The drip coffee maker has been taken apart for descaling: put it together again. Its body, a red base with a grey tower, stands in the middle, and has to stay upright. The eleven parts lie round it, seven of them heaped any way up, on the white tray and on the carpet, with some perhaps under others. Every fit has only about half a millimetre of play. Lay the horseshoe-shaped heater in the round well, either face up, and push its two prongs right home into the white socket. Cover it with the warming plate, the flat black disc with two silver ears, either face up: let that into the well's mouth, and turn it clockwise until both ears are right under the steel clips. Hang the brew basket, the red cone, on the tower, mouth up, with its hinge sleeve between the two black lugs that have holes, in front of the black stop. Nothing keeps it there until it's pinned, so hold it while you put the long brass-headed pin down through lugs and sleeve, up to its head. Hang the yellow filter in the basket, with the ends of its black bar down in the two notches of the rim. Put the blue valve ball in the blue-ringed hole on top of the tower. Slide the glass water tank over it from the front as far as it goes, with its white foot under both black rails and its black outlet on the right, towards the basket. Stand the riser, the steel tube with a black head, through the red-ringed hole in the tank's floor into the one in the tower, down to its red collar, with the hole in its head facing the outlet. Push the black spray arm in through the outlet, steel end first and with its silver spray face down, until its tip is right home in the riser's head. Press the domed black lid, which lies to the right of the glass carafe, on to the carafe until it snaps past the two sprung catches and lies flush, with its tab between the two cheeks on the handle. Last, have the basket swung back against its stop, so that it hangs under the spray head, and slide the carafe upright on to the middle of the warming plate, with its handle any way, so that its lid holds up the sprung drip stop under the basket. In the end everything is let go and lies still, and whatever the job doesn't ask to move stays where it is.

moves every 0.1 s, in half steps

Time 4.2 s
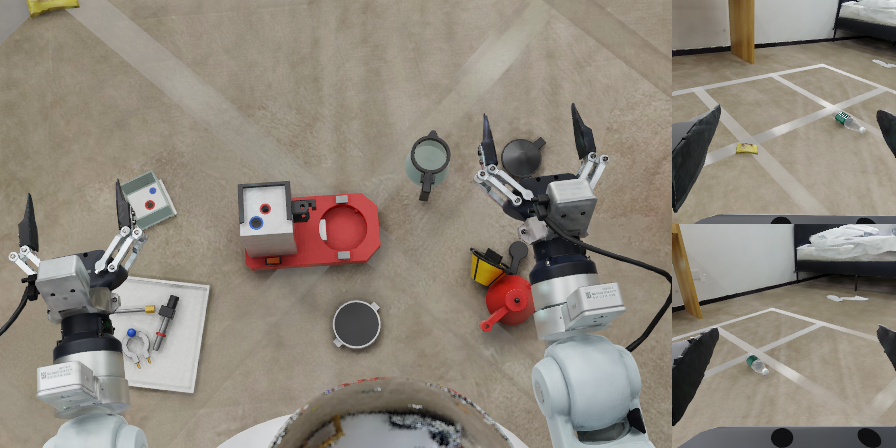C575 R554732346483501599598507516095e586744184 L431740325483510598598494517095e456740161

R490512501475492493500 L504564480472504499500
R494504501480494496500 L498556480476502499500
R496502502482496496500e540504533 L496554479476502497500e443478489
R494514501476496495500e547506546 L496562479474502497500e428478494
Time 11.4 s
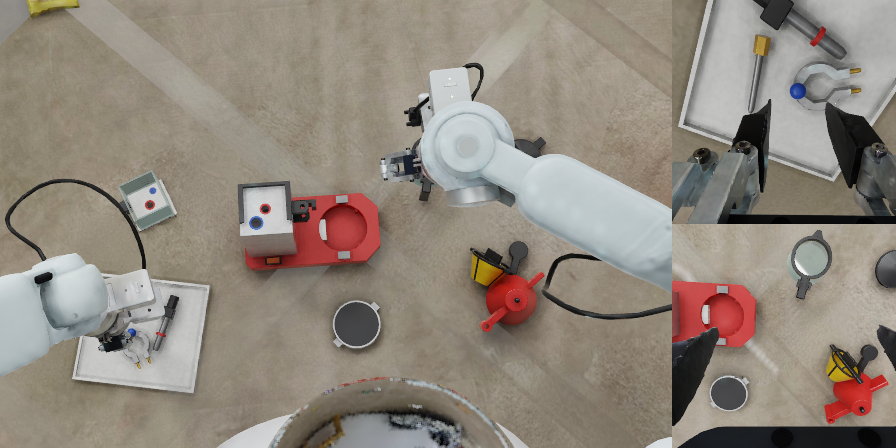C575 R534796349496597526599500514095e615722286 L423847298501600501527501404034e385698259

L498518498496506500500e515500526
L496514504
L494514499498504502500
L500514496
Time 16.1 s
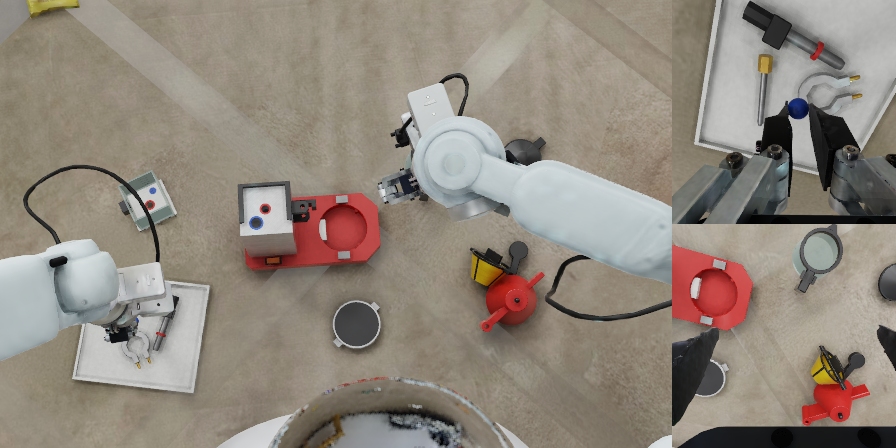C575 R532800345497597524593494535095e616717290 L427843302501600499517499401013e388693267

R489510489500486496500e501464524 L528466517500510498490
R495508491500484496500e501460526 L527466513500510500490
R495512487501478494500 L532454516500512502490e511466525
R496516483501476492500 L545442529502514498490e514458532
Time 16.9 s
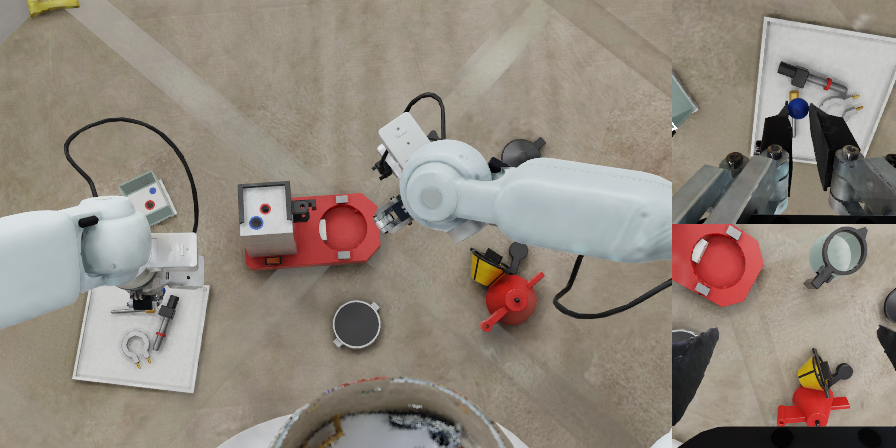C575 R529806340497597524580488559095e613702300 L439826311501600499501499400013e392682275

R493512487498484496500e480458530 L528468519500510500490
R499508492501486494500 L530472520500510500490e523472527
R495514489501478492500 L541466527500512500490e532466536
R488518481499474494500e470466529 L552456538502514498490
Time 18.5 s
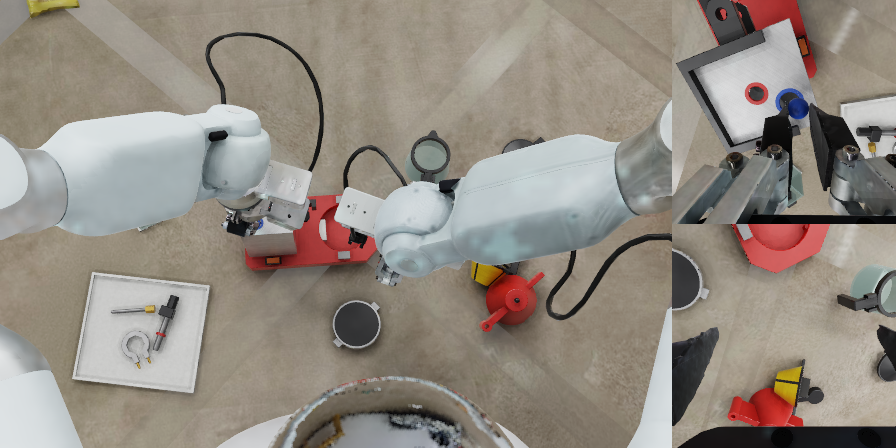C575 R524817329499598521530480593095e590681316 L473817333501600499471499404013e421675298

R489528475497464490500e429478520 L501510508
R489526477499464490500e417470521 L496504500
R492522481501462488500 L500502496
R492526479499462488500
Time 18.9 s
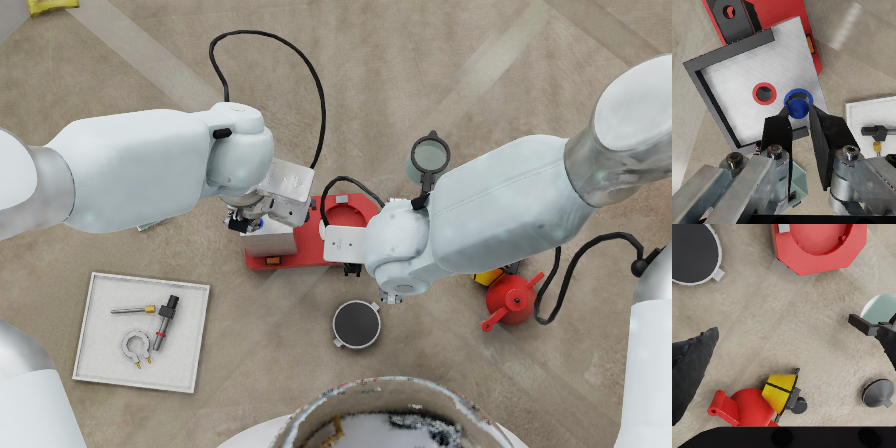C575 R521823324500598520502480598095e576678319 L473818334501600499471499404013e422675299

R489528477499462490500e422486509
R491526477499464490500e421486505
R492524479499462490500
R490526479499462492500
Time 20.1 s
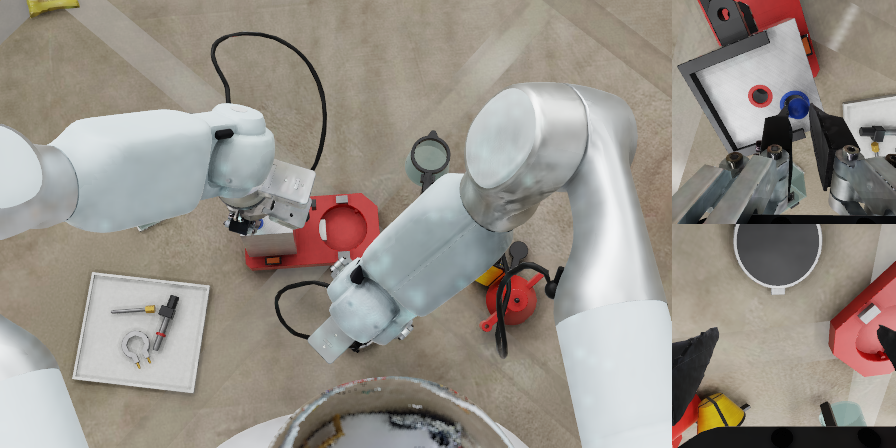C575 R514839310504598518426491567095e552686319 L473818334500600499471499404013e423675300

R485526476497464492500
R485526470497466494500
R483528472497466494500
R485528470495464491500
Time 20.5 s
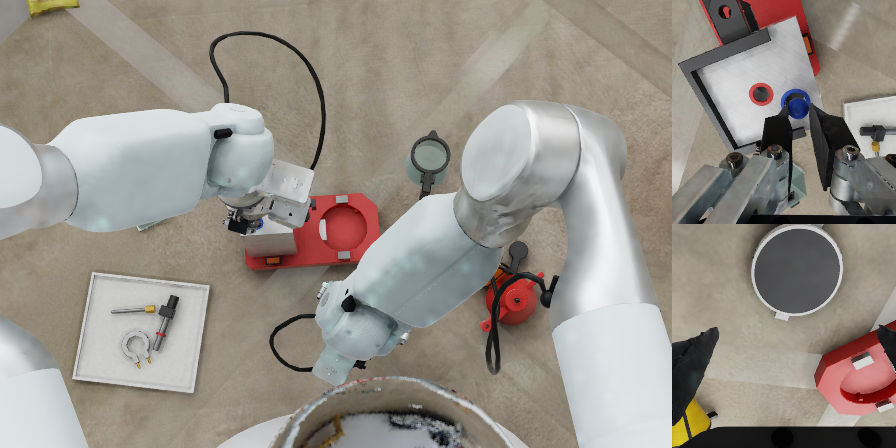C575 R512844305505598518410497544095e552694317 L473818334500600499471499404013e423675300

R485526474497466494500
R490516485498482498500e517534494
R495516489498492500500e519532494
R496520498498494500500
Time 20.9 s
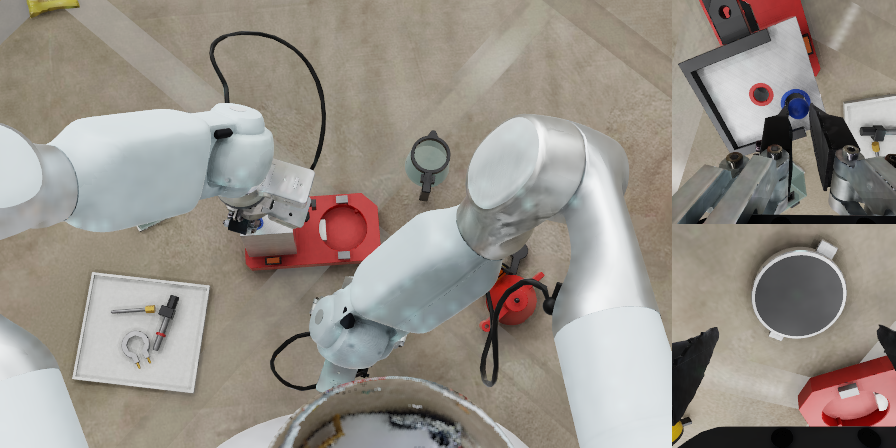C575 R511848303505598517405499532095e555701316 L473818334500600499471499404013e423675300

R496520496
R496516500500496498500e519532492
R498516498500494498500e527536491
R499516494
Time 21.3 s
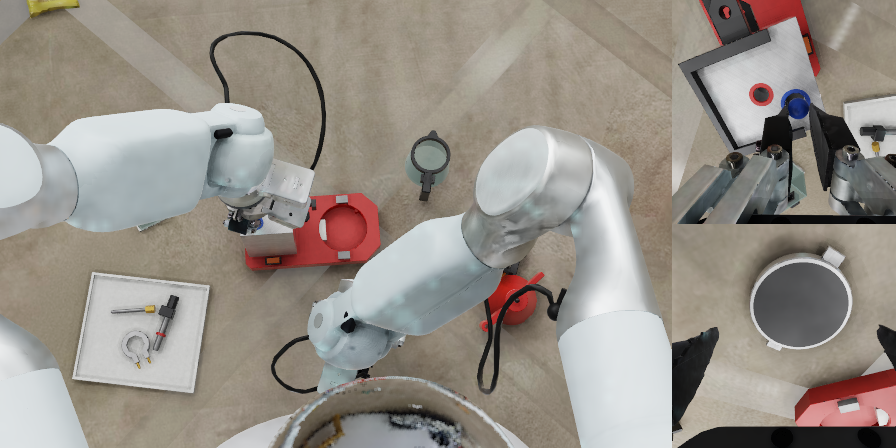C575 R511851303506598517404501529095e557706315 L473818334500600499471499404013e423675300

R496516496500496500500
R496512500
R496506498e523522493
R496502500e525520495
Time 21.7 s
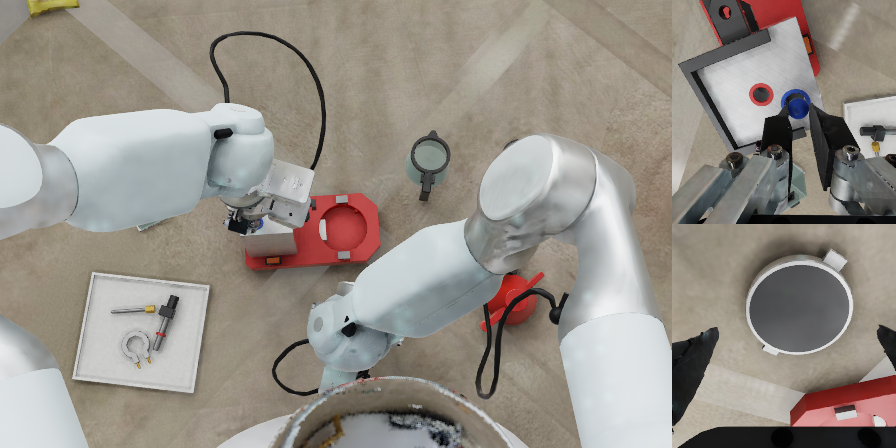C575 R510853303506598518403501526095e558709313 L473818334500600499471499404013e423675300

R499502494
R496500498
hold
hold
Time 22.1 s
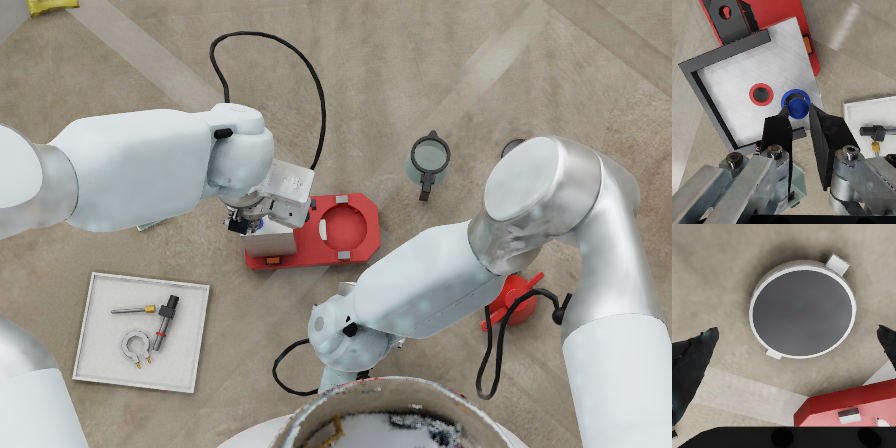C575 R510854302506598517404501527095e560710313 L473818334500600499471499404013e423675300

hold
hold
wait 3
L500504502
L500506502
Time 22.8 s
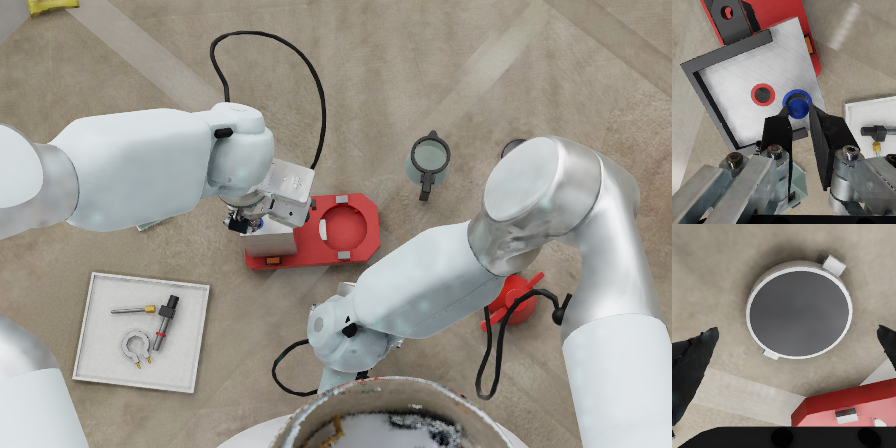C575 R510854302505598517404501527095e560710313 L473818334501600499471499404013e423675300

L498506500
L498504498
L498506498
L498510498
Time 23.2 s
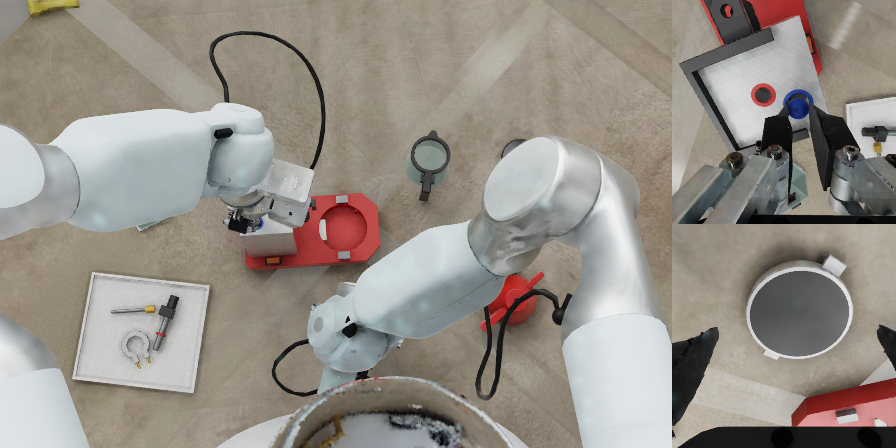C575 R510854302505598517404501527095e560710313 L473819334501600499471499404013e424675300

L500508500
hold
hold
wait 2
L500502498500500500514
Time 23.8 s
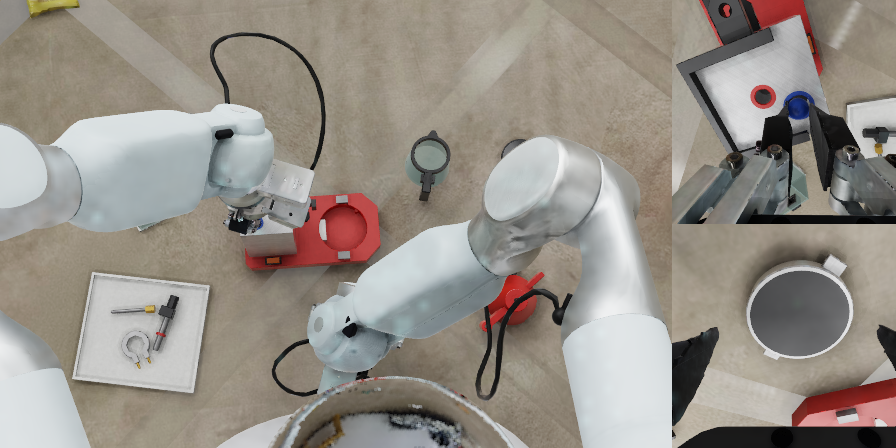C575 R510854302505598517404501527095e560710313 L473819334500600499471499404013e424676300

L500500498500500500510
L500500500500500500507
hold
hold
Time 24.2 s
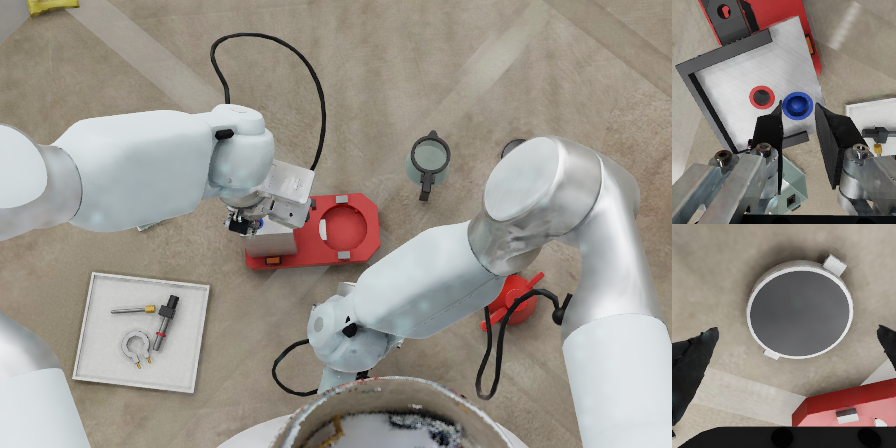C575 R510854302505598517404501527095e560710313 L473819334500600499471499404020e423675300

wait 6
L500472500
L500444500
L489442493500486500496
L478460479500474500500
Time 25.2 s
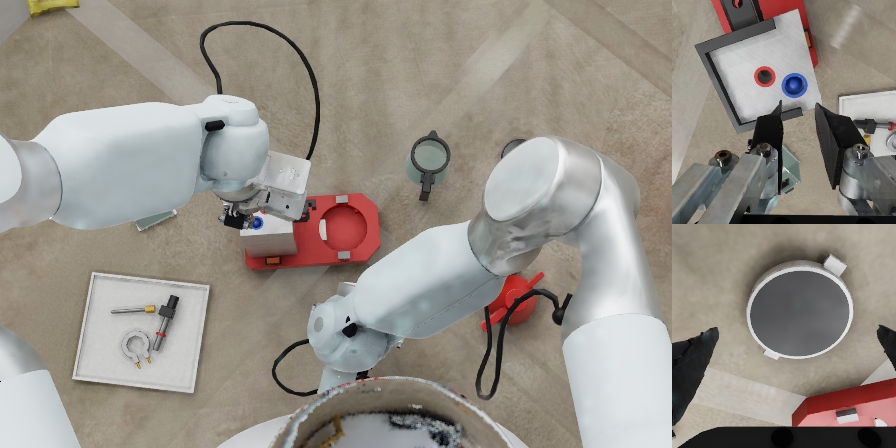C575 R510854302505598517404501527095e560710313 L471811333500600499478499402019e420670298

L471482469498468500500
L475492471500464498500
L473496471500464498500
L474498465498464498500e476486483
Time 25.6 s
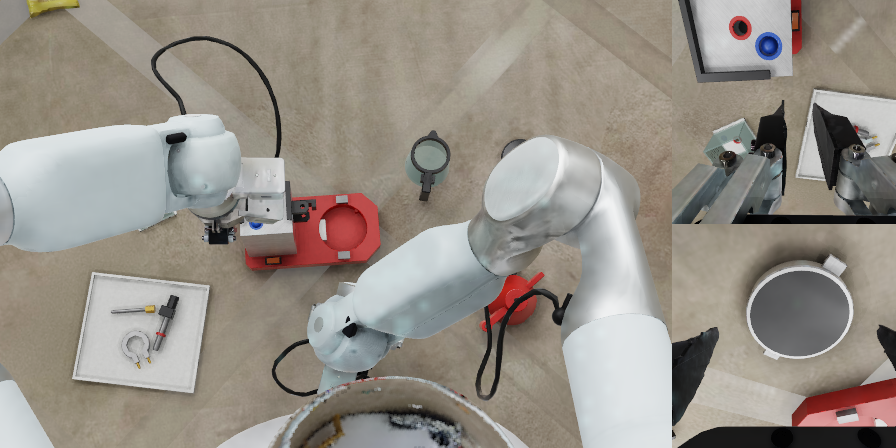C575 R510854302505598517404501527095e560710313 L464810327501600499505499400017e410671292

L473498469498464498500e482480486
L463498470500466502500
L461504467500464502500
L470508464498464498500
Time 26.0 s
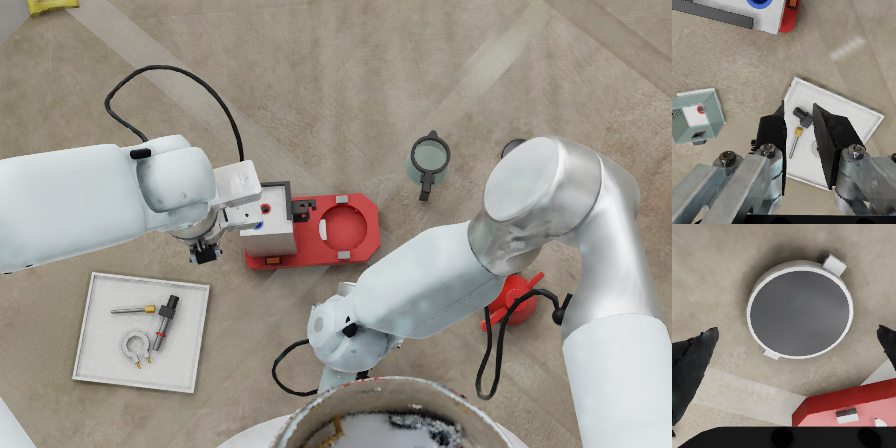C575 R510854302505598517404501527095e560710313 L458811321501600500532499405017e405669288

L467510468498464500500
L465514470500464500500e482494484
L471516472500466500500
L471516472498464500500
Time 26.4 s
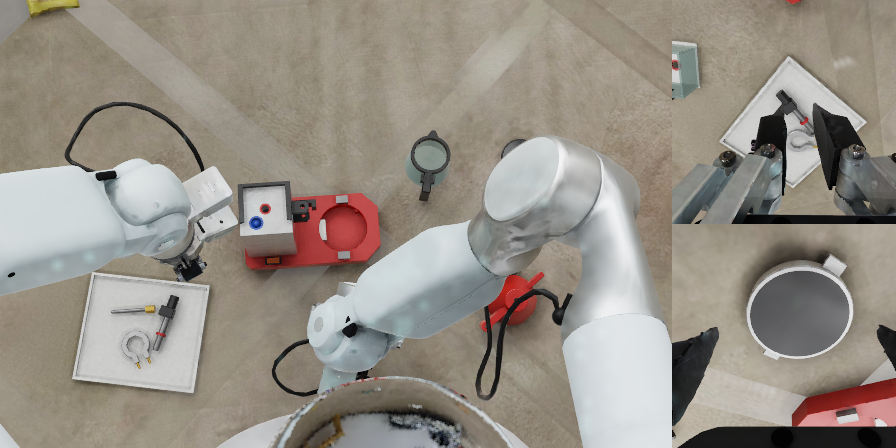C575 R510854302505598517404501527095e560710313 L451814317501600500553500415017e401669284

L477520473498462500500
L479522475500464500500e495502493
L479526473500464498500e502496502
L471528474498466500500
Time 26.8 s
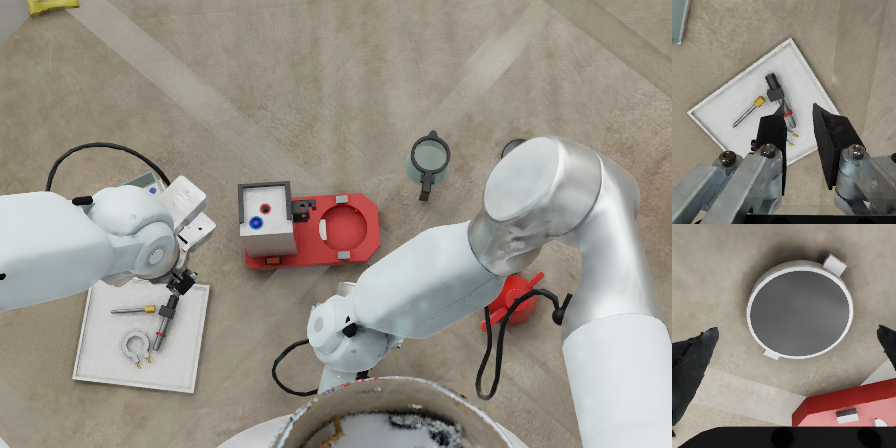C575 R510854302505598517404501527095e560710313 L447819312502600501575499434017e398672282

L472530477498464500500
L476532479500462500500
L482528482500462500500e502508502
L484528482498464500500e505506507
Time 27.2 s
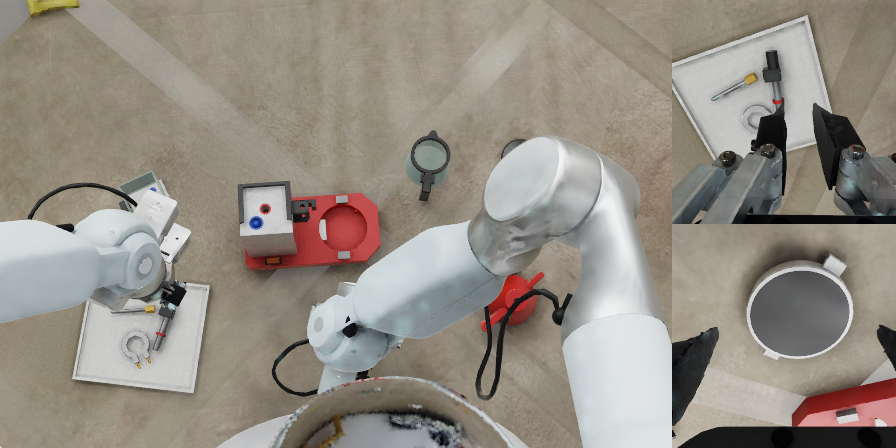C575 R510854302505598517404501527095e560710313 L441826307502600500592498460017e395677279

L478530485500466500500
L476536483500464500500
L478536479498462500500
L482534484500462500500
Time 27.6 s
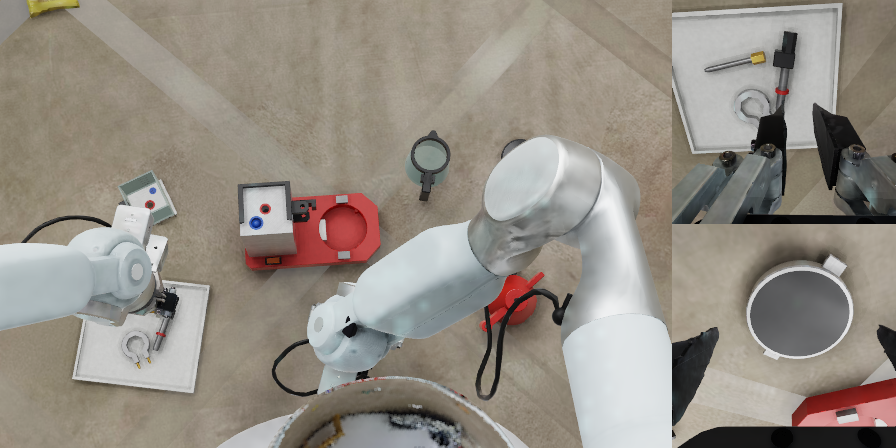C575 R510854302505598517404501527095e560710313 L437832304501600500598499483017e394681277

L478536483500464500500
L480536482500464498500
L480534486500462500500
L482532486500462500500
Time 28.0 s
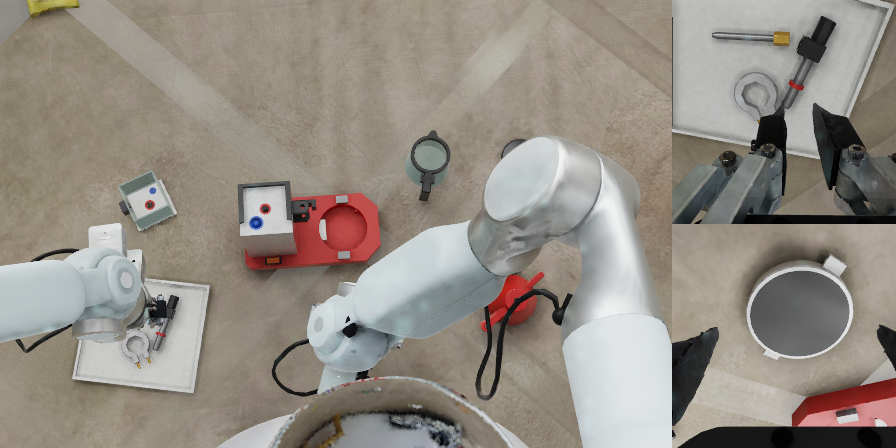C575 R510854302505598517404501527095e560710313 L433840300501600500599499510017e391687274

L483530488500464500500
L482528486500466500500
L489518493500478498500e489522477
L493516495500488498500e492520481
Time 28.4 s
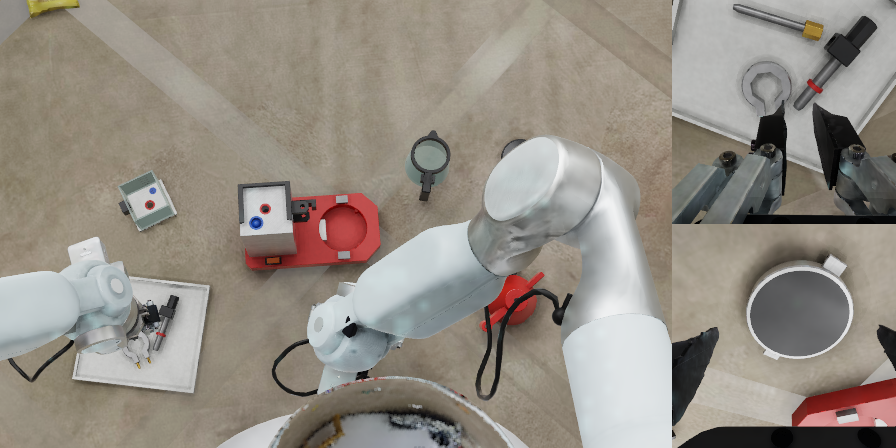C575 R510854302505598517404501527095e560710313 L429846297501600500595499532017e390693270

L496518500502490500500
L498516500500492500500
L500514500500494498500
L502512502500494498500
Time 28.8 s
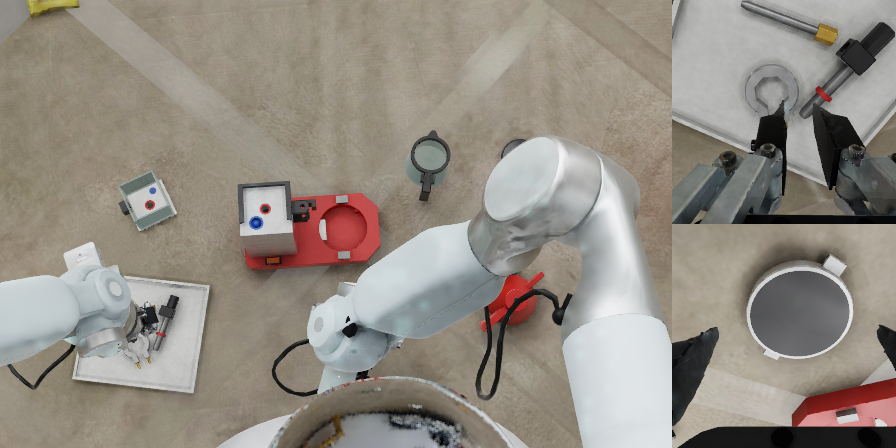C575 R510854302505598517404501527095e560710313 L428850296501600501592499538017e390696269

L500512498500494500500
L502512502500494500500
L502508502e495514487
L502504504e493510487
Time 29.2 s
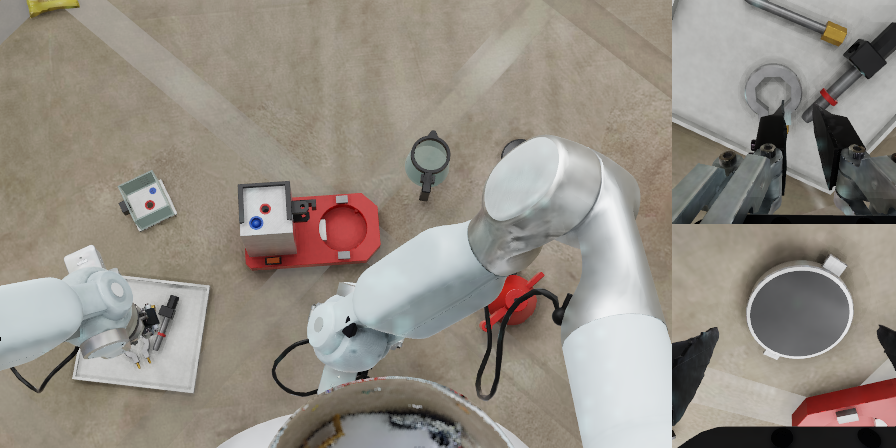C575 R510854302505598517404501527095e560710313 L428852296501600500591499541017e390698268

hold
hold
L502498502
L502498502
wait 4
L502510500502498500500
L502518500
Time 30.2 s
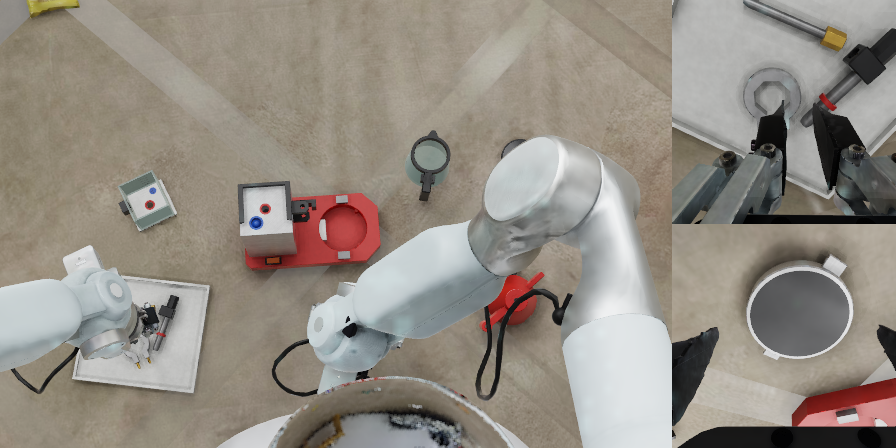C575 R510854302505598517404501527095e560710313 L428853296501600501591499542017e390699267

L502522496
L500514500
L500512500
L500514500
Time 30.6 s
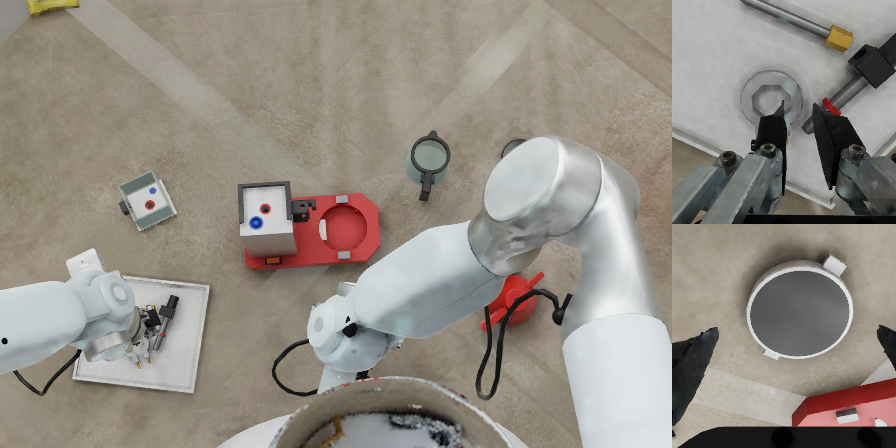C575 R510854302505598517404501527095e560710313 L428856296501600501591499542017e391702268

L500516498
L500514500e501516492
L500512498e501516492
L498510498
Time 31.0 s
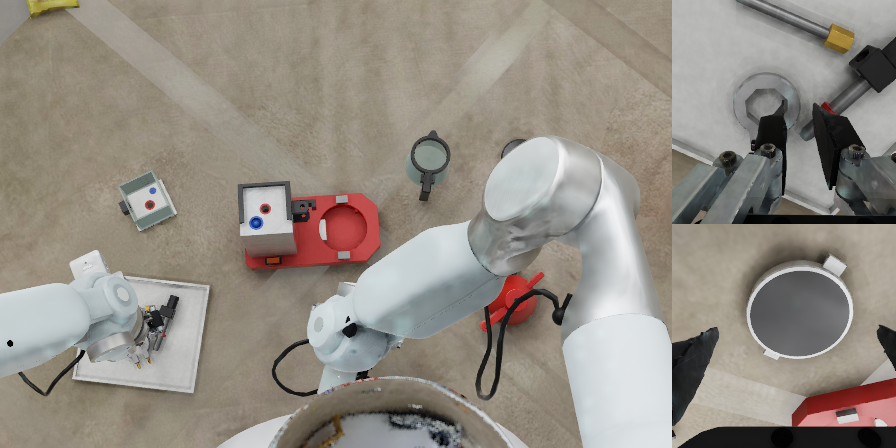C575 R510854302505598517404501527095e560710313 L429858296501600501591498542017e392704267

L496506498
hold
hold
hold
L502502498500500500483
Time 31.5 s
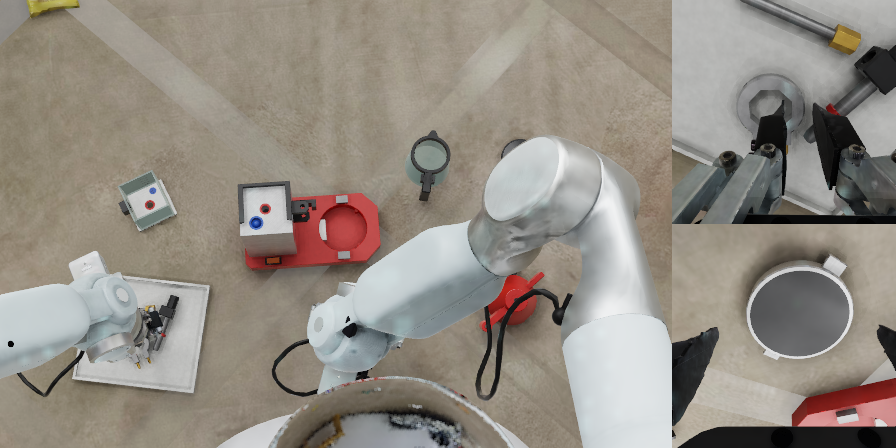C575 R510854302505598517404501527095e560710313 L428859296501600501591499542014e392704267

L500502500500500500483
L500500500500500500490
L500500500500500500493
L500500500500500500493
L500500500500500500493
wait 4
L507468505
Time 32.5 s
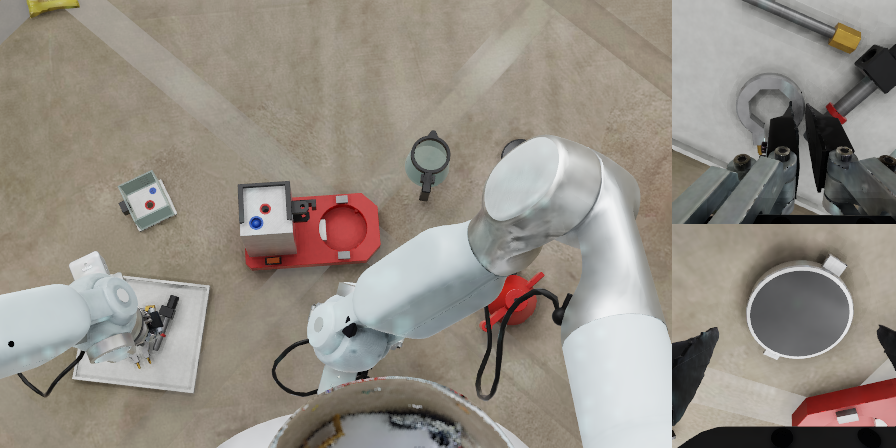C575 R510854302505598517404501527095e560710313 L428858296501600501591499542008e392704267

L513436508
L542418523500504500493
L571416532500510500493
L578422537500526496493e499478510
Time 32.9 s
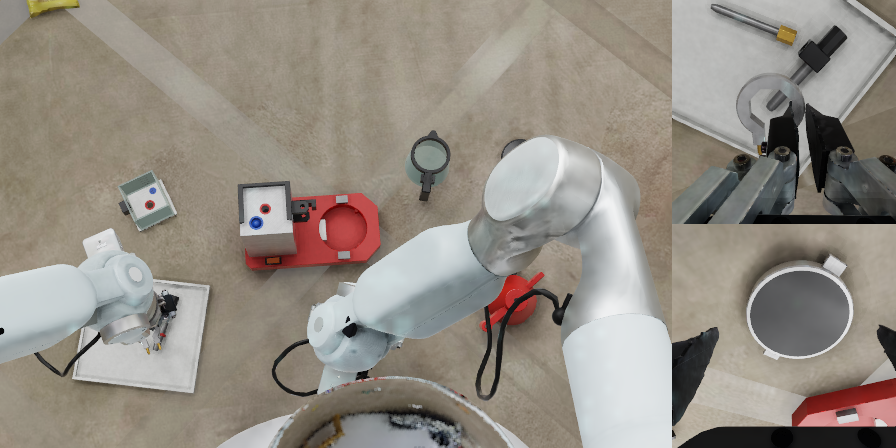C575 R510854302505598517404501527095e560710313 L437843301500600501593500536008e390696269

L565432530500536496493e501480508
L548442524500538500493
L548446524502540500493
L548448524500540500493
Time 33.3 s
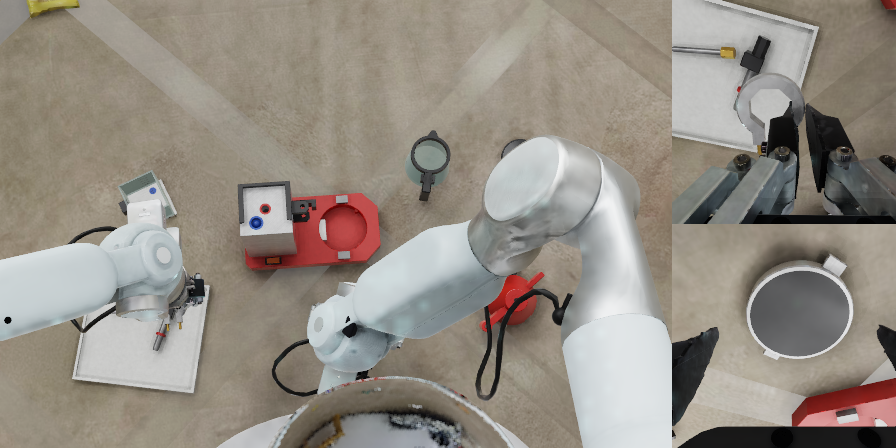C575 R510854302505598517404501527095e560710313 L448831306501600501600499508008e392691273

L548446522500538500493
L549448528502538500493e517476526
L546452523500540500493
L549454526500540500493
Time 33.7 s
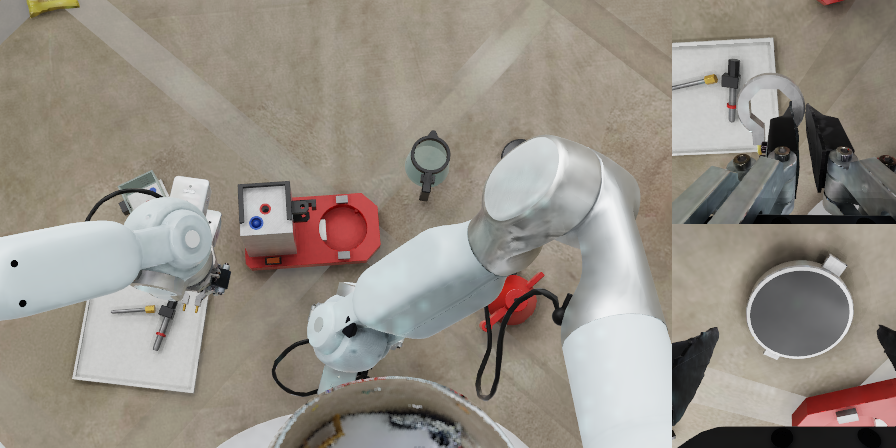C575 R510854302505598517404501527095e560710313 L456822310501600500599499483008e395687278

L551454530502538500493
L555458530500540500493
L555462530500540500493e554450553
L552466534502538500493e560444555
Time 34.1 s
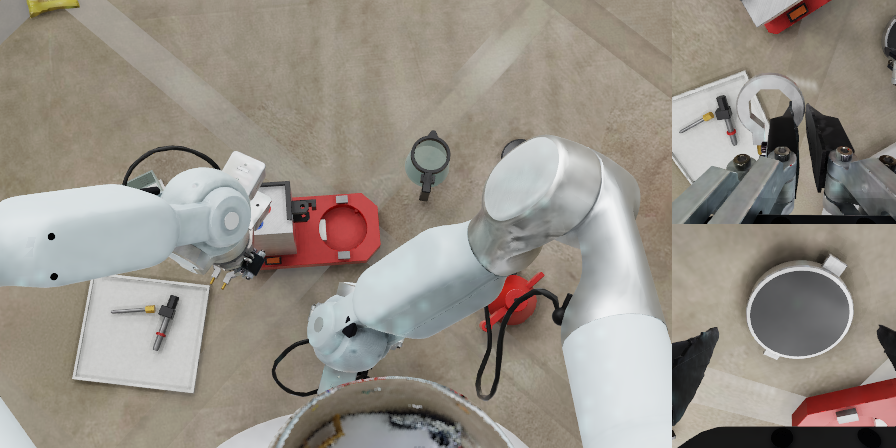C575 R510854302505598517404501527095e560710313 L468814315502600500589498455008e403680287

L544470533502538502493
L549478532500536502493
L556480535500536500493e585444550
L535486528502524500493e570446536
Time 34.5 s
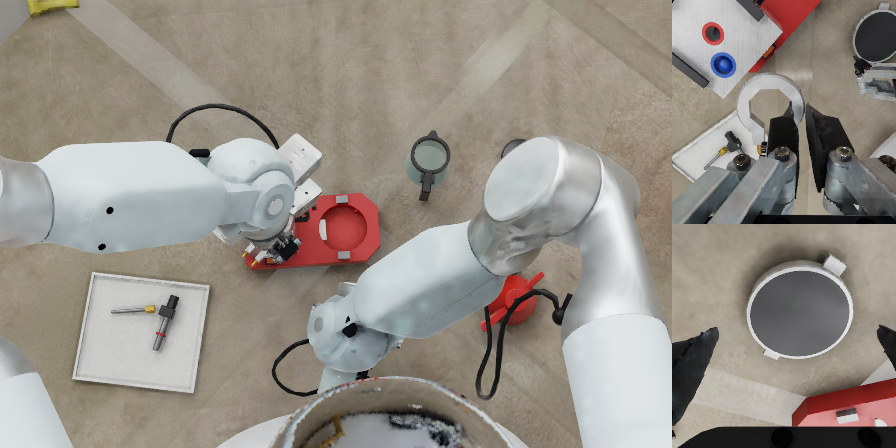C575 R510854302505598517404501527095e560710313 L481808322503600499572497431008e419670297

L527490529504524502493
L541494529502534502493
L560498535500538500493e597468533
L554502540502538502493e599474530
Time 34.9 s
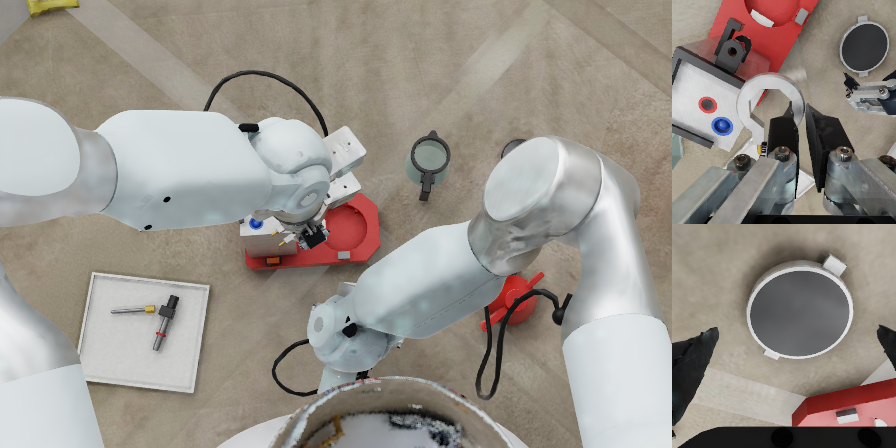C575 R510854302505598517404501527095e560710313 L492808327503600499552497415008e434665303

L525502531504520504493
L525508527502520502493
L539518529500532500493
L549532530500538500493e575518515
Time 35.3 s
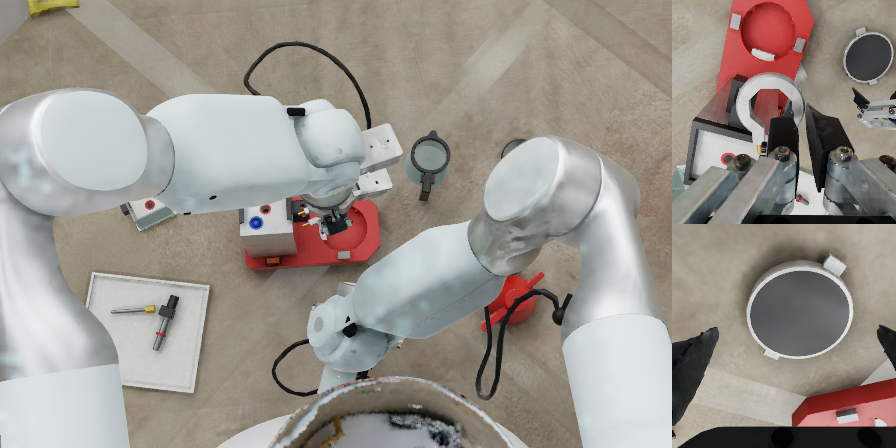C575 R510854302505598517404501527095e560710313 L499809332502600499536498407008e445665306

L541542531502538502493e553542510
L529554526502534502493
L526562517500528500493
L517546510500518500493
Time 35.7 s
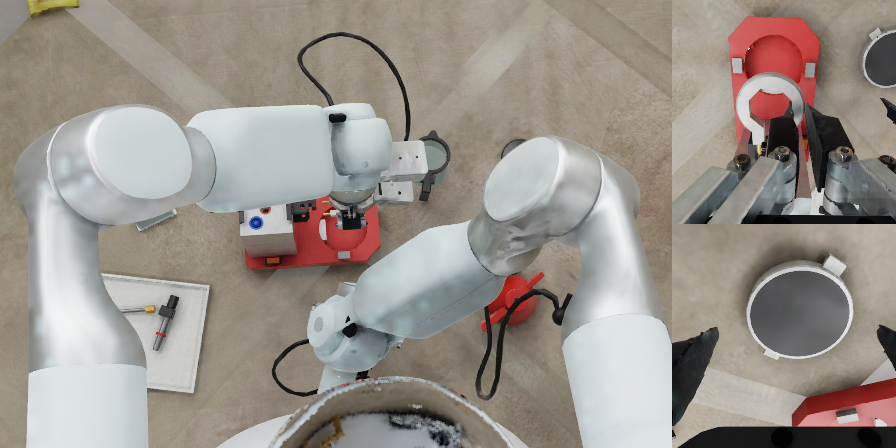C575 R510854302505598517404501527095e560710313 L507821336501600499508499400008e452680307

L509548507
L505562509
L502574500
L502550500498500500493
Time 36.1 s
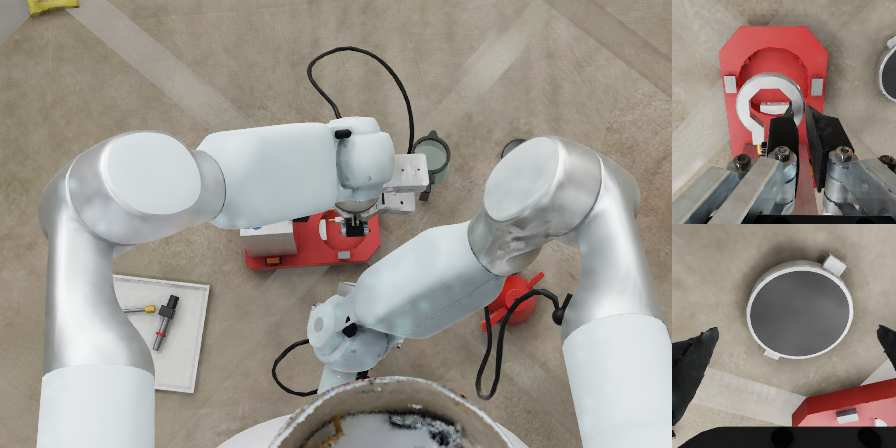C575 R510854302505598517404501527095e560710313 L508832337501600499506499400008e452692306

L500548504
L499560506
L498566498
L500552500
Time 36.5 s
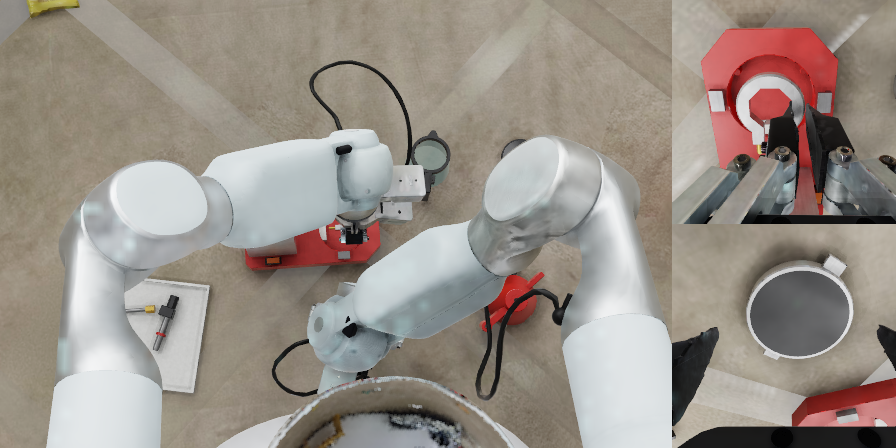C575 R510854302505598517404501527095e560710313 L508845337500600498505498400008e452707301

L500538504
L500532502
L500526502
L500522502
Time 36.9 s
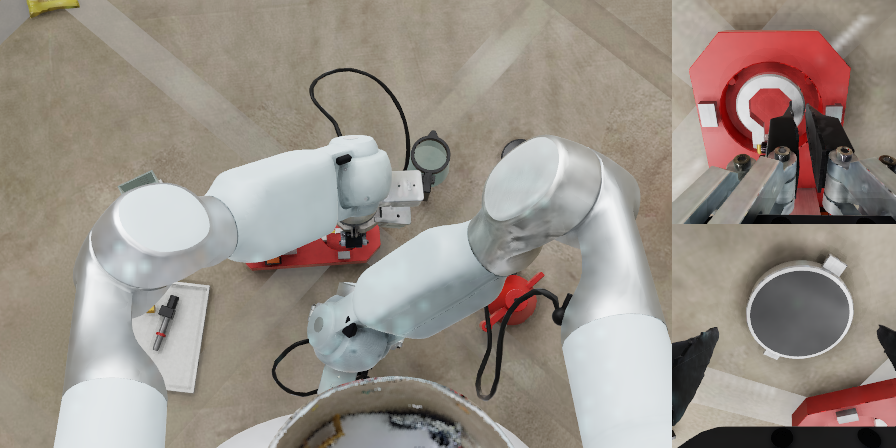C575 R510854302505598517404501527095e560710313 L508851337500600499505499400008e453716297

L500518502
L500516500
L500514500
L500514500
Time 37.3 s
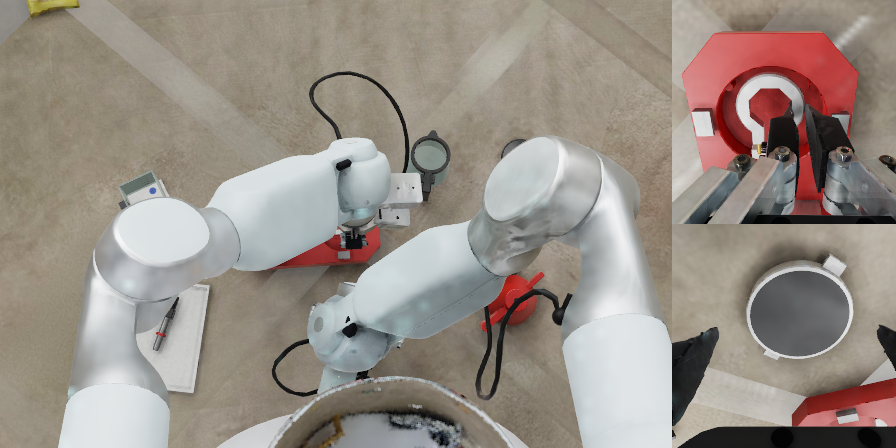C575 R510854302505598517404501527095e560710313 L508854337501600499506499400008e453720295

L500514500
L500508500
hold
hold
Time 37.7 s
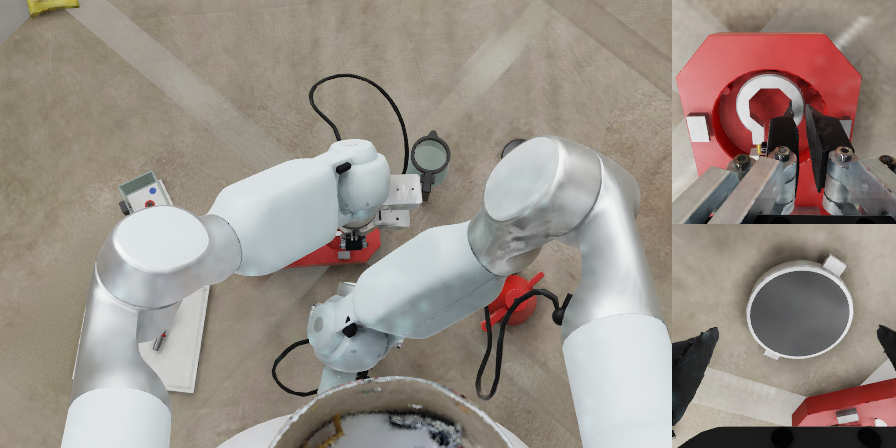C575 R510854302505598517404501527095e560710313 L508856337501600498506498400008e454723293

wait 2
L498506502
L496512504
L498510500
L500506498e500498502
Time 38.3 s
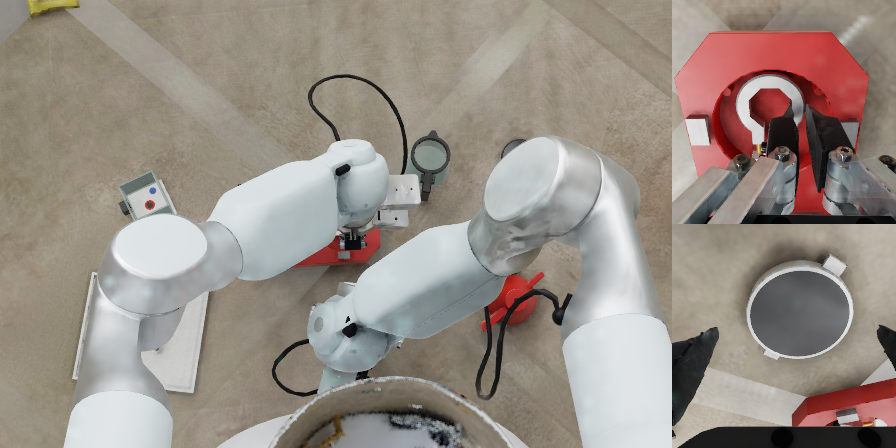C575 R510854302505598517404501527095e560710313 L507857338501600499506499400008e454726291

L500504500e500496502
L498504498e500494504
Le499490506
L492500499e493488507
